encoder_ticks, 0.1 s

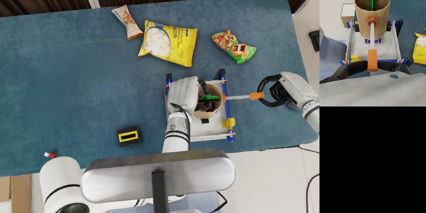R joints 28 -9 15 -111 -101 38 74, 377 -321 343, 2 76 -65, 100 -4 -1, 15, tips 2 102 114, -13 118 145, -18 69 92, -34 75 80, -50 77 69. L joints -133 -65 -21 -99 -58 66 29, 382 -166 368, -2 -78 -63, 100 -3 0, 12, tips -3 101 113, 16 115 143, 21 69 88, 37 74 78, 53 78 69. Camera 199 -6 1119, 22 -3 -97, -11 -99 0
2365,1951,2223,787,902,2481,2890,15,2,102,114,-13,118,145,-18,69,92,-34,75,80,-50,77,69,540,1305,1812,920,1391,2797,2373,12,-3,101,113,16,115,143,21,69,88,37,74,78,53,78,69

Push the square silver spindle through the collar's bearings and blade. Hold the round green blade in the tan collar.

2371,1955,2229,769,922,2470,2872,0,2,102,115,-13,118,145,-18,69,92,-34,75,80,-50,77,69,540,1305,1812,920,1391,2797,2373,0,-3,100,113,16,115,143,20,69,88,37,74,78,53,78,69
